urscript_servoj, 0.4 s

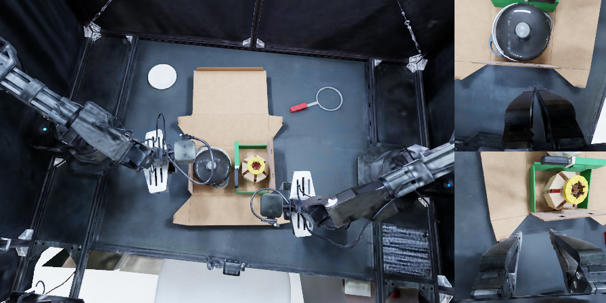R joints 32 -1 22 -24 62 33, -124 -117 131, 24 30 -92, 95 10 28, 39. L joints -24 -19 39 15 55 -46, -81 181 143, 7 -33 -94, -97 -23 1, 0. Camera -243 30 897, 29 2 -96, 10 -99 1
servoj([0.5508, -0.0218, 0.3805, -0.4216, 1.0812, 0.5744]) # right
rq_move(100) # right
servoj([-0.4122, -0.3400, 0.6743, 0.2605, 0.9628, -0.7972]) # left
rq_move(255) # left

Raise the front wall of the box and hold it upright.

servoj([0.7752, 0.1979, 0.1506, -0.5556, 1.3032, 0.7733]) # right
rq_move(97) # right
servoj([-0.5413, -0.2991, 0.6257, 0.3213, 1.0110, -1.0088]) # left
